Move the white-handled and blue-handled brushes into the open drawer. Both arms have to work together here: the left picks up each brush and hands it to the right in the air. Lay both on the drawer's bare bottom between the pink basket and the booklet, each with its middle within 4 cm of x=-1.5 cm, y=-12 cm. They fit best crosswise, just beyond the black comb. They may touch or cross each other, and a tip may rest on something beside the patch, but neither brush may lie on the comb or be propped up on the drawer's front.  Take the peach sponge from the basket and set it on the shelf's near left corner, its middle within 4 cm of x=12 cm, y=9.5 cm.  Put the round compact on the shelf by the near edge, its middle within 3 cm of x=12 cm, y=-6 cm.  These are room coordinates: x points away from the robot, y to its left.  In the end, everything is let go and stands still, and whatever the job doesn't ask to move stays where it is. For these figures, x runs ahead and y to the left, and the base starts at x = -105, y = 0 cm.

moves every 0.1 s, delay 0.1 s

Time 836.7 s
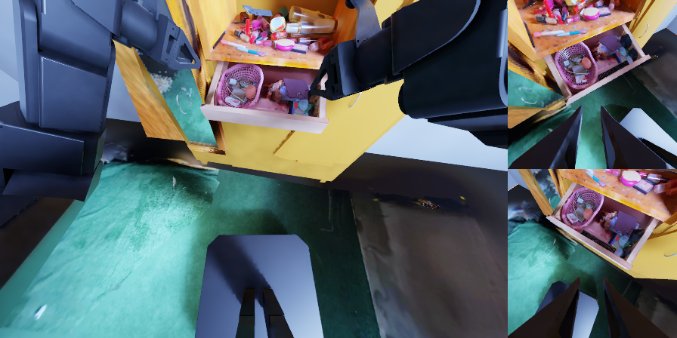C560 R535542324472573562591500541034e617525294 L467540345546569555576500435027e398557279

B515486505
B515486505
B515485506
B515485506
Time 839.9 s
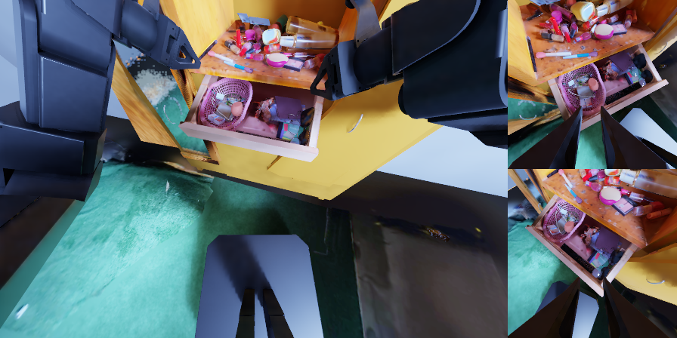C560 R535543324472573563591500541034e617526293 L467541346547569555576500435027e398558280

B515486506
B515486505
B515485505
B515485505
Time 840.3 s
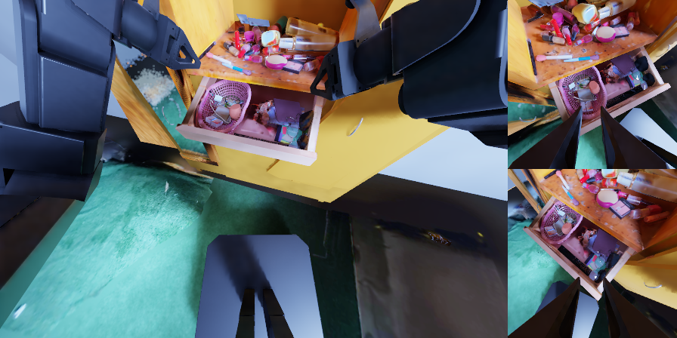C560 R535544324471573562591500542034e617528294 L466543344546569556577500436027e398559277

B515485505
B515485505
B515486505
B515486505
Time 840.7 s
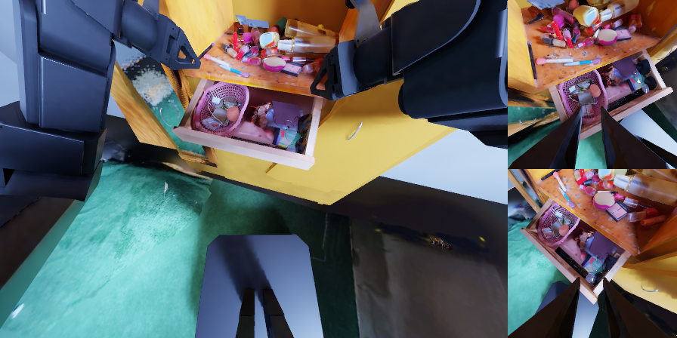C560 R533544325472573562591500541034e616528294 L465543346546569555576500435027e396559280

B511489504
B507492502
B504495501
hold
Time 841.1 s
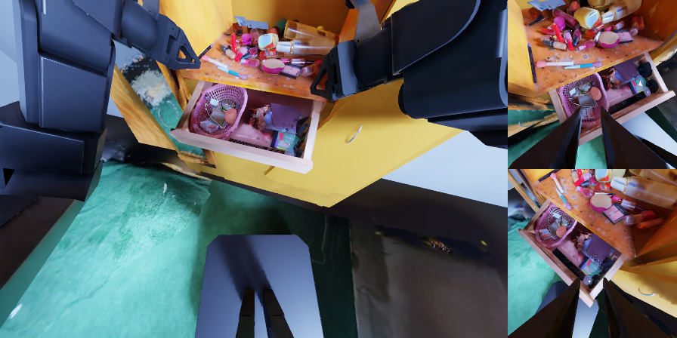C560 R535542326472573563591500541034e617525295 L467540348547569555576500435027e397557282

hold
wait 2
R500500499500497499500 L502501505504506502495
R501501499500495498500 L504502509508513504495
R503501500499496499500 L502505512506514505500e485477498
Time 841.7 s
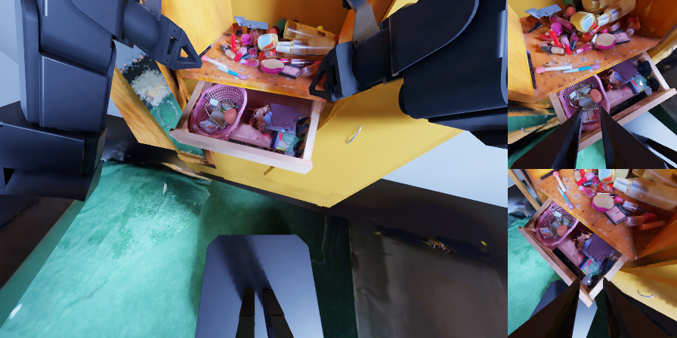C560 R533542325471573562590498545034e617525294 L468540348550567555570506429024e397556282

R505503501498497499500e512489490 L498504514506512506500e482470499
R507502501499497499500e514484489 L493503516508511508500
R509497503501497497500 L500504515507513505500
R506501501499496498500 L503506514507513505500e498482507
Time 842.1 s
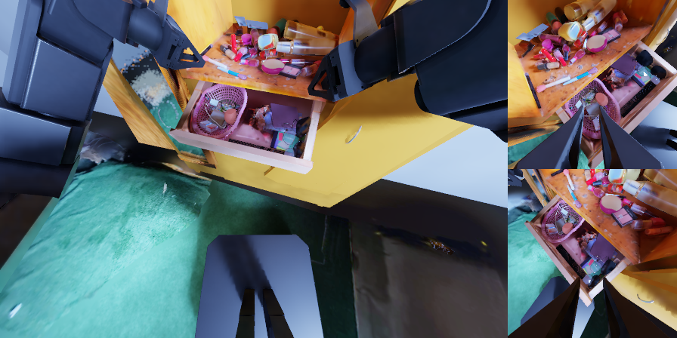C560 R533542325467574559585497552034e620522292 L469542352556566551552520417022e392548282

R506502502498497499500 L503502515508513505500e500481509
R508502503498498499500e511488489 L499503515508513508500
R507503503499498499500e511485489 L497503518507511506500
R509499504500498497500 L501503517507512505500
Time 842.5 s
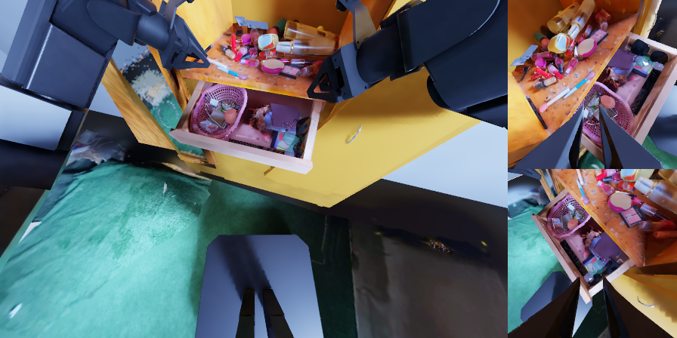C560 R533542324463575555580497559034e623521289 L471543356562564546530534411022e393543285

R507502503498497498500 L505502516508513505500
R507502504499497498500 L505502516508513505500
R507501505499498499500 L504501516508513505500
R506500504499498499500e508492491 L504500516507513505500
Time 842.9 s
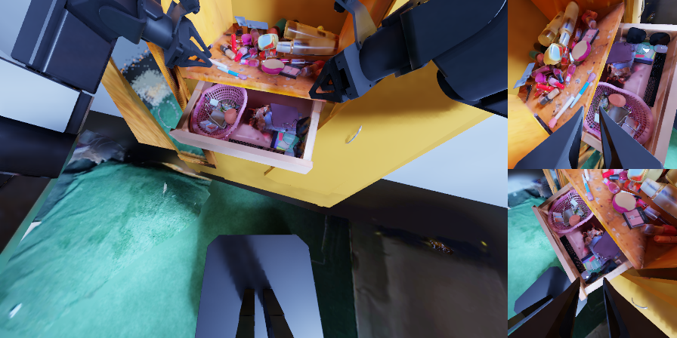C560 R533542324462577551575494566034e625518287 L473545361565565540507547412022e397540290

R506500504499497499500e508490491 L505498515507513504500
R509500504499497498500 L505495516505511504500
R508502504498498498500 L506494515503511505500
R507502503499498498500 L506494515501510507500e519476520
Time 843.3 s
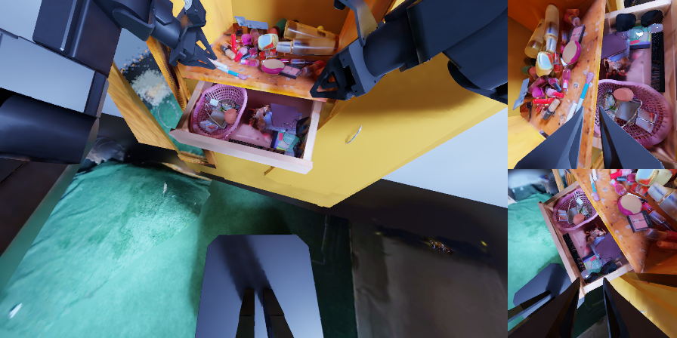C560 R533542324459578547570493571034e627516285 L474549366565570531483553417022e405538297

R506501503499497499500 L509492513498509506500e509454516
R507501503499497499500 L500497512496508513500
R508500505499498498500 L497502511494507515500
R506500504e504493495 L498503508496503510500
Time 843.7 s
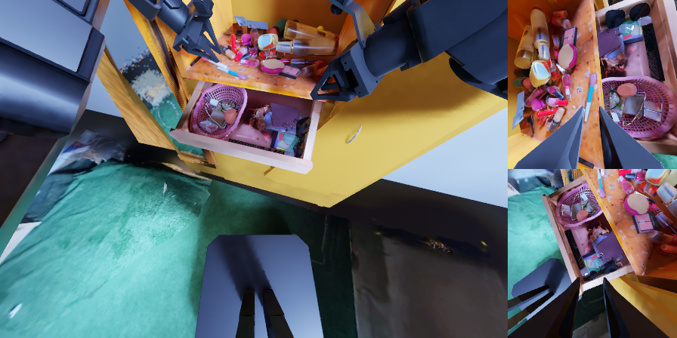C560 R534543323458580543564492577034e628515283 L476547370560577519466547419022e411523304

R506499504499500500500 L506502504496504509500
R507501502499499499500 L504504504494504510500e523451507
R508503503499500499500 L500502509496503512500e528445507
R506503503499499499500 L498498509496504512500
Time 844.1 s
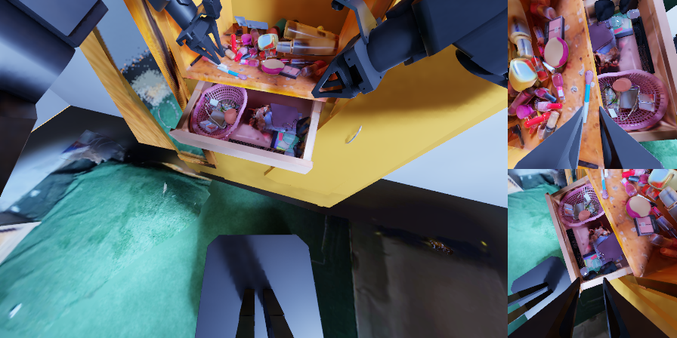C560 R534542324457580542561492579034e629514282 L477548372552585509455536418022e419506307

R506503503498498499500 L497505509495503513500
R506502503498499499500 L500505509495503513500
R507501504 L500501506498502509500
R506501503 L496499505501499505500
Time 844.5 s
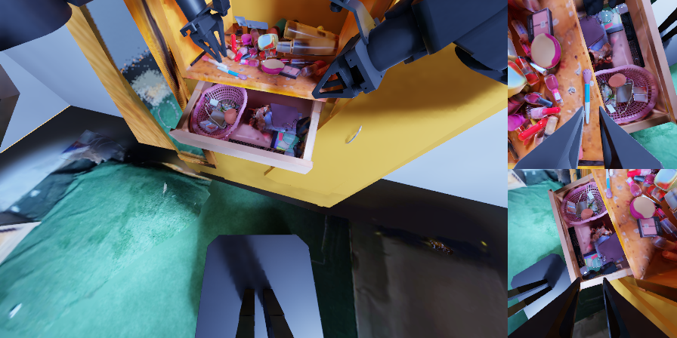C560 R534542324456581539557492582034e629514282 L479549374541591499446523419022e432492310

R506501502 L494499503
R505501502 L495498502
R505501502 L496498502
R504501502 L497498502
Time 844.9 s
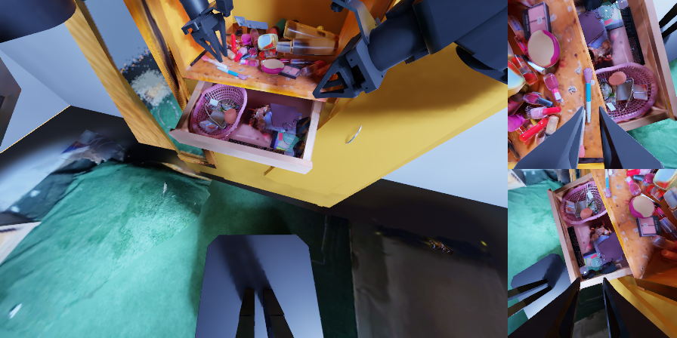C560 R534542324456581539557492582034e629514282 L478549374538592499445522419022e435491310

R503501501 L497498501
L498498501
Re500495500
Re500495500
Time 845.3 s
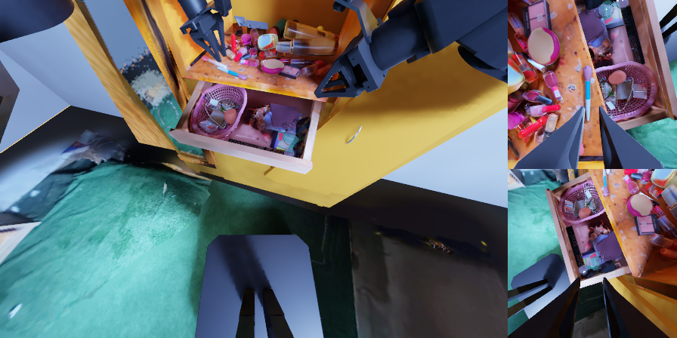C560 R535542324456581539558492581034e630513281 L477549375538592500446522419022e435491310

hold
hold
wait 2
L502508505
L503515511
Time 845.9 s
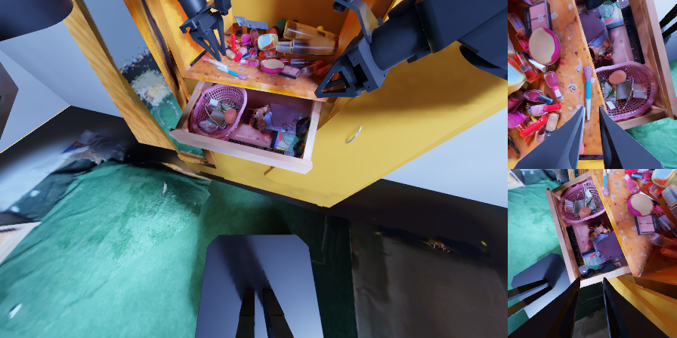C560 R535542324456581539558492581034e630512281 L477549375539592500446523419022e435491310

L501516508
L503520503
L502522503
L501521502
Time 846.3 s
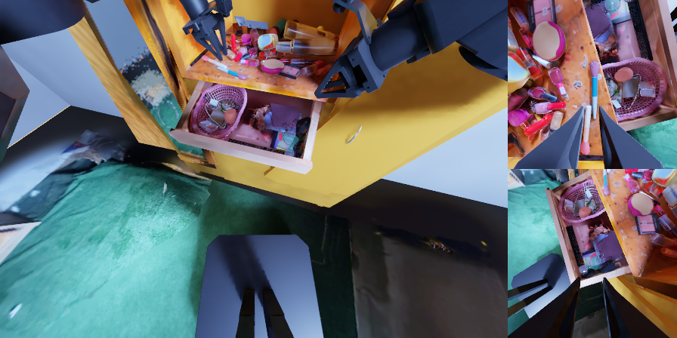C560 R535542324456581539558492581034e630512281 L478551379539592502446525419022e438492311

L503519499
L503517499e505504502
L504518498e505504502
L501514498
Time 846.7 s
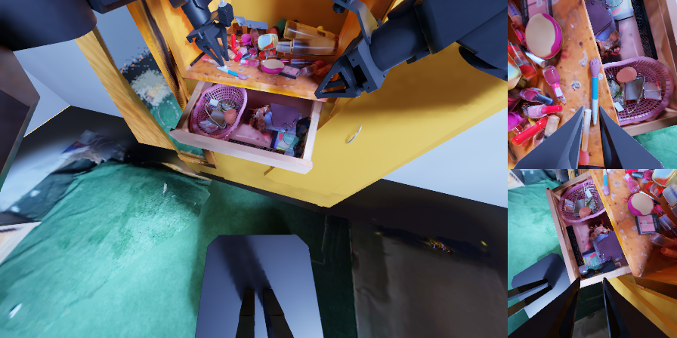C560 R535542324456581539558492581034e630512281 L478555380539592502447524419022e440493312

L503512498
L505513498
L506516497
L506517496
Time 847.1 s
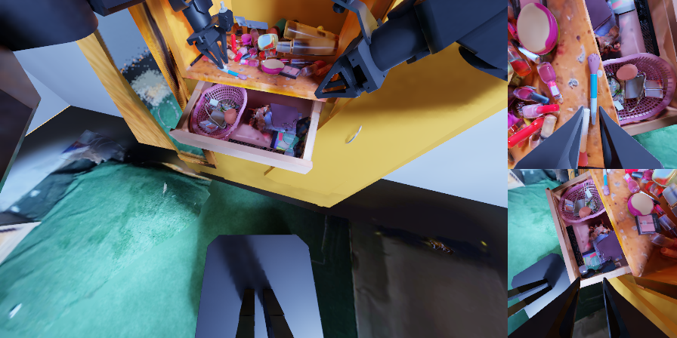C560 R535542324456581539558492581034e630512281 L477557380538592502446524419022e440494312

L506513496
L506510496
L505511496
L505511496
L505511496498500500478
